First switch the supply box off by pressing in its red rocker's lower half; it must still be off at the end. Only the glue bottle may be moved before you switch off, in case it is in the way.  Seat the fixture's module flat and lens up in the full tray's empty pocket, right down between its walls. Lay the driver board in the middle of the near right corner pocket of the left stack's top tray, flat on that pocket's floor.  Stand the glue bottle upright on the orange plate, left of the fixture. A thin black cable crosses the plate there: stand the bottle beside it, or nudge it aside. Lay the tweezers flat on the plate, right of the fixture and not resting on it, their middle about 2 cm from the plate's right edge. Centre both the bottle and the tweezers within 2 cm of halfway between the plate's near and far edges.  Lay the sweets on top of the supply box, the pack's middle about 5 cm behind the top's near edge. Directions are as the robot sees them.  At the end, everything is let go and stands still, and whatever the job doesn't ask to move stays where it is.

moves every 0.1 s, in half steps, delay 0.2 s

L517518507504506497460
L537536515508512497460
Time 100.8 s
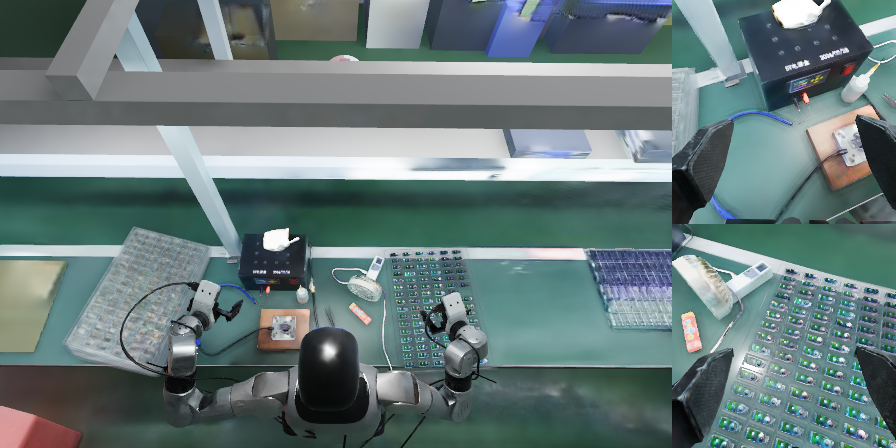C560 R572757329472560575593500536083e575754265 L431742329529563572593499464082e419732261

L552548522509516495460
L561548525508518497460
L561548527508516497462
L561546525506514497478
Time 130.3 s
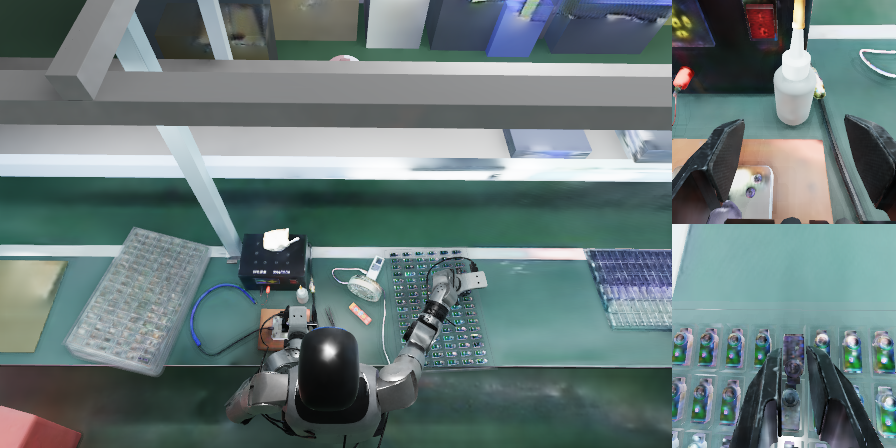C560 R610790349563577511508508401014e559751304 L476783335498544590600502501067e442771266

R505482509503498493500 L510496500
R503486508 L506494501
R503490506 L504496501
R501494504 L504496499
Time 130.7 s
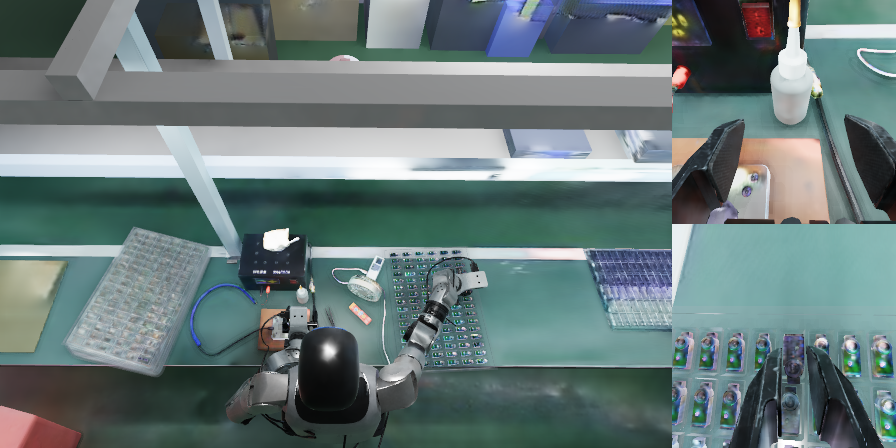C560 R611789350564576511508508401014e559751304 L477783335499544590600502500067e442771266

R500496502
hold
hold
hold
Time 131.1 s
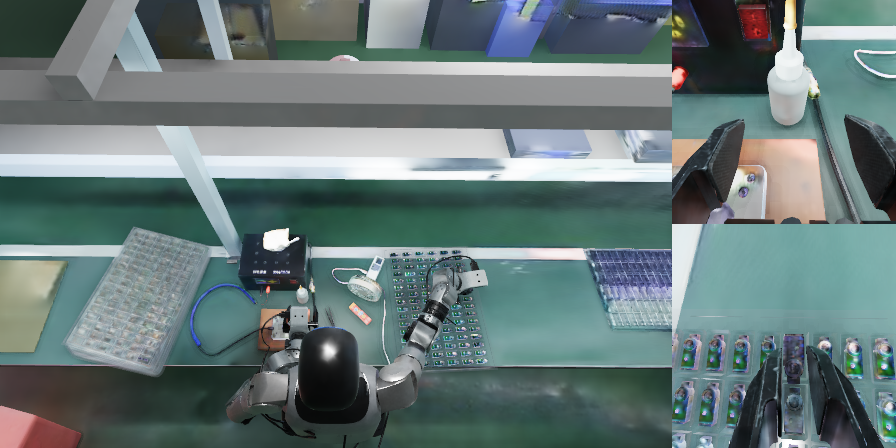C560 R611788350565575512508509401014e559751304 L478783335500544590600501500067e442771266

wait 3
R502508498498502500500
R504516497494504501500
R504514497494504501500
R504514497496504499500
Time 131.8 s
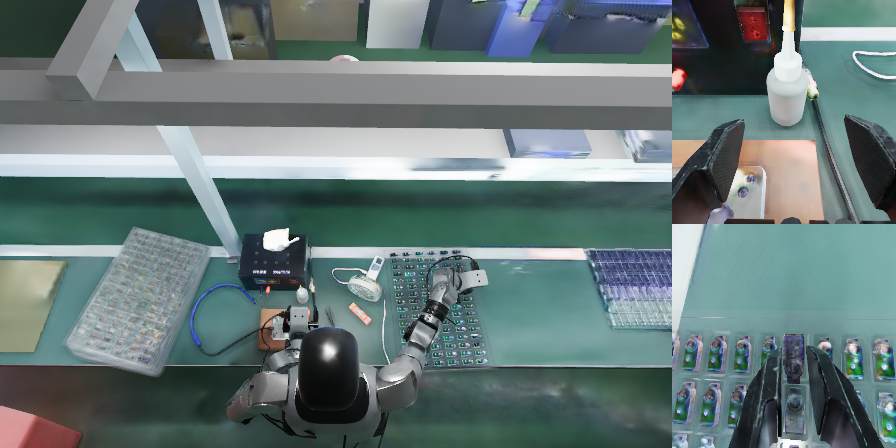C560 R611789350565575512508509401014e560751304 L478783335500544590600501500067e442771266

R504514497
R504512499498502498500
R504512499
R504512499
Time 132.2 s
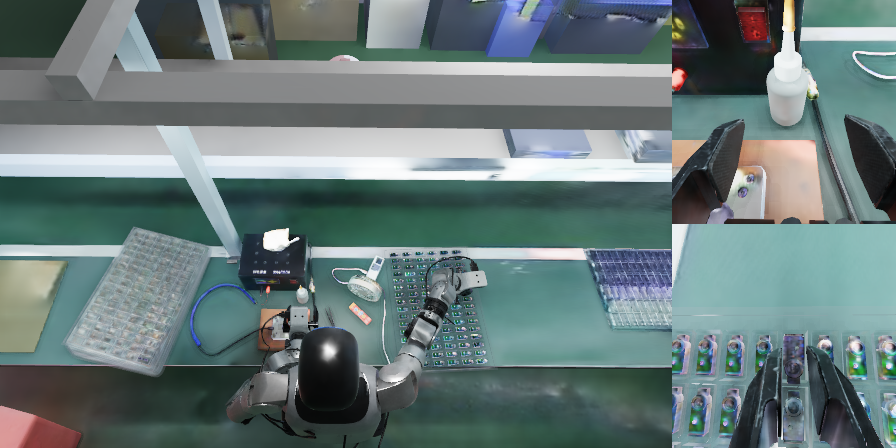C560 R611791350565576509506507400014e560748305 L478783335500544590600501500067e442771266

R504514499
R502508500
hold
R500500500498500498514
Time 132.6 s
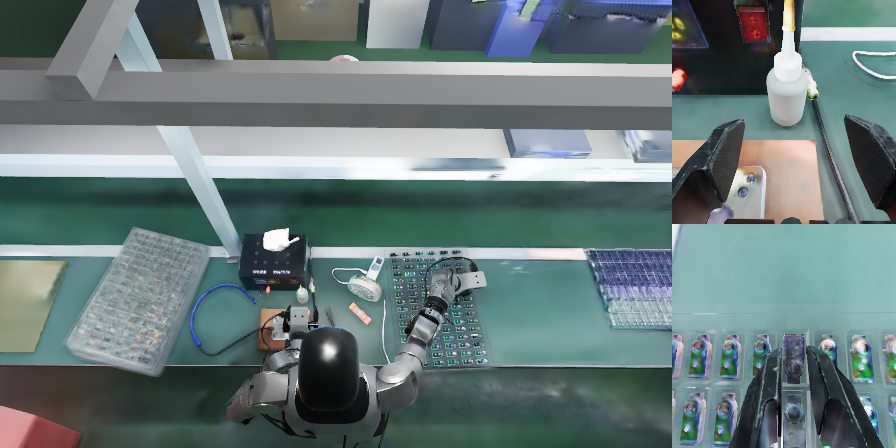C560 R611793350565576508506506400014e560746307 L478783335500544590600501500067e442771266

R500502500498500498506
hold
hold
hold
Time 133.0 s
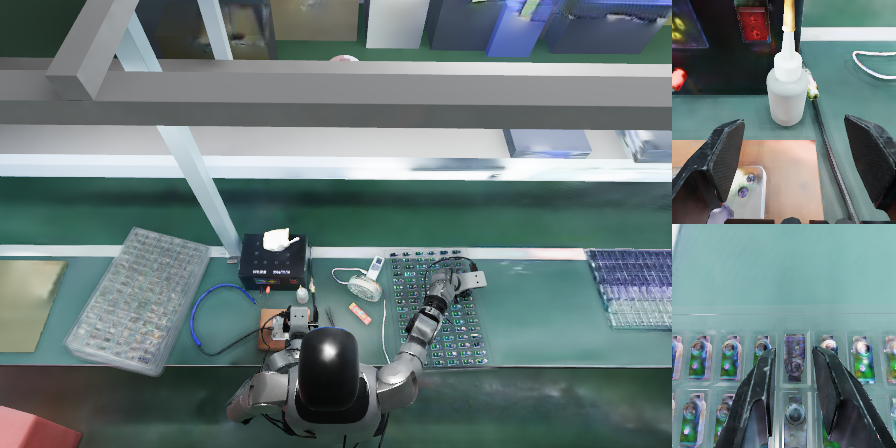C560 R612793350565575508505506400022e560745307 L478783335500544590600501500067e442771266

hold
hold
hold
hold
hold
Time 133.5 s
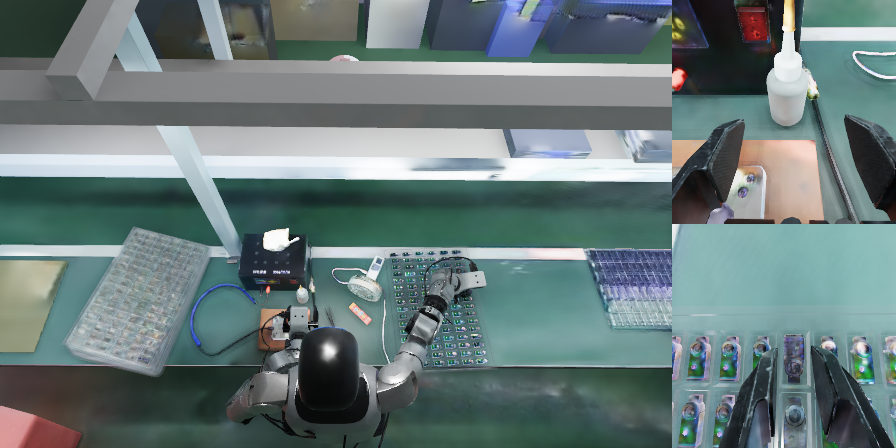C560 R612793350566575508505506400021e560745307 L478783335500544590600501500067e442771266

hold
L498504512500500500492
L496508525500500500492
L495512531500500500489
L494514527498498498494
